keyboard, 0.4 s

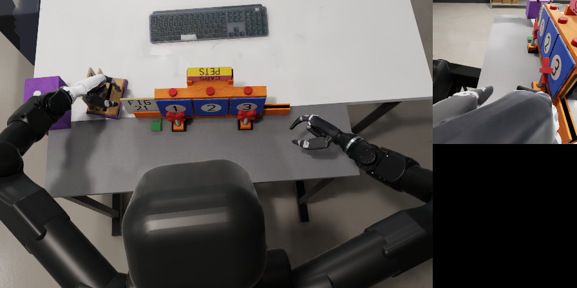R 197 977 339, -89 45 -8, -10 -1 100, 32, tips -22 89 167, -23 140 175, -27 102 120, -46 104 116, -64 103 111. L -308 997 467, 62 77 -11, 6 10 99, 37, tips -6 87 166, -5 143 176, 7 100 122, 26 105 118, 44 108 116. Camera 1146, -2 95 31, 100 2 0

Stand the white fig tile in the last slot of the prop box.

R> a1 r1 w1 z8 L> d2 r1 w1 x3
